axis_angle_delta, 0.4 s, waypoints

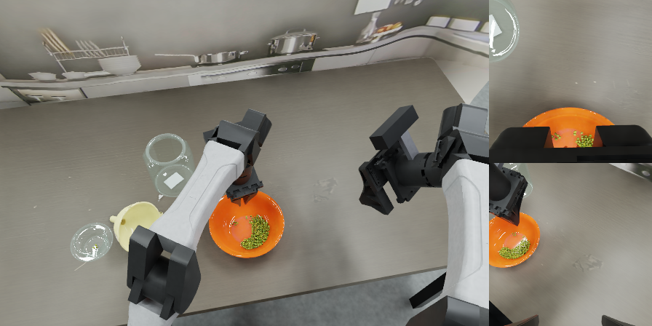R 318 -314 213, 55 38 -74, 58 -82 1, 74. L 406 -62 83, 26 2 -96, 18 -98 3, 11. Camera -1 2 824, 57 -10 -82, -17 -99 0

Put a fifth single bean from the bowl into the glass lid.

right position: 0.0 0.0 0.0; rotation: 0.22 -0.84 0.49 0.1
left position: -0.1 -0.8 -5.9; rotation: 0.10 0.49 -0.86 10.7
